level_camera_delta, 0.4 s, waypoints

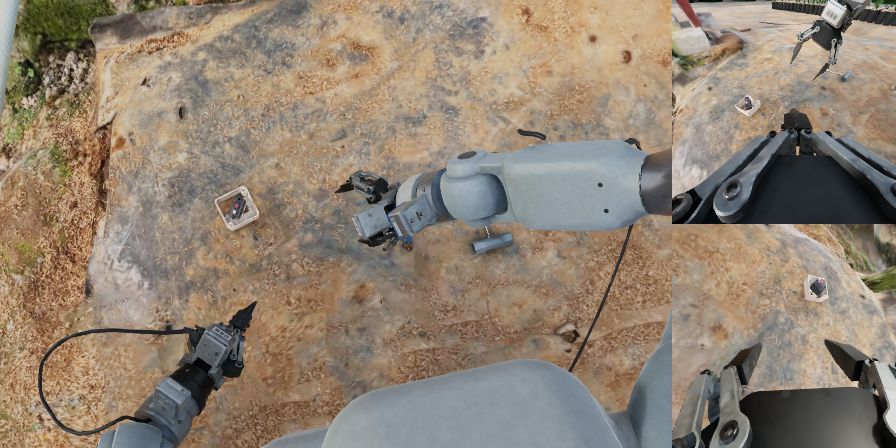R 21 1348 304, -57 82 6, -43 -36 83, 88. L -127 1288 149, 47 48 74, 84 0 -54, 0. Camera 1447, 0 98 21, 100 0 0

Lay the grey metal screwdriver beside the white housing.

R609504494514437468501
